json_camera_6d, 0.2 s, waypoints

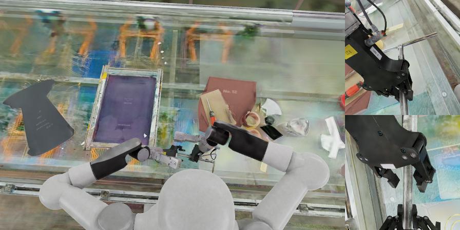R 95 209 1137, -35 48 80, 23 -79 57, 14. L 42 200 1141, 75 16 65, -21 98 0, 44. Camera 1254, 1 -43 -90
{"right": {"position": [0.095, 0.209, 1.137], "rotation": [-0.910, -0.381, -0.163, 0.227, -0.788, 0.573], "gripper": 0.014}, "left": {"position": [0.042, 0.200, 1.141], "rotation": [0.630, 0.139, -0.764, -0.214, 0.977, 0.002], "gripper": 0.044}}

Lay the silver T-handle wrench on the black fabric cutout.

{"right": {"position": [0.095, 0.210, 1.137], "rotation": [-0.910, -0.381, -0.165, 0.226, -0.788, 0.572], "gripper": 0.000}, "left": {"position": [0.046, 0.201, 1.145], "rotation": [0.631, 0.137, -0.764, -0.213, 0.977, -0.001], "gripper": 0.043}}
